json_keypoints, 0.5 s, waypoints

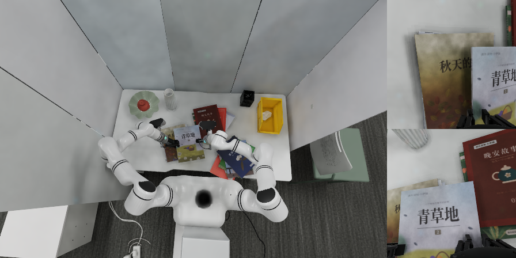R 335 16 68, 19 26 -95, 18 -96 -23, 22. L 293 169 70, -5 -43 -90, 18 -89 42, 15. Camera 16 49 1310, 30 1 -95, 6 -100 0
{"right": {"points": [312.8, -15.2, 181.1, 331.7, 36.1, 72.3, 339.2, -3.9, 62.7]}, "left": {"points": [298.9, 221.0, 177.9, 296.2, 153.3, 77.3, 289.9, 184.8, 62.5]}}

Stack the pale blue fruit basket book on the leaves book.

{"right": {"points": [316.0, 78.9, 176.1, 335.6, 131.9, 68.4, 342.6, 94.4, 58.4]}, "left": {"points": [318.1, 288.6, 165.7, 314.9, 217.4, 67.7, 309.2, 246.2, 52.6]}}
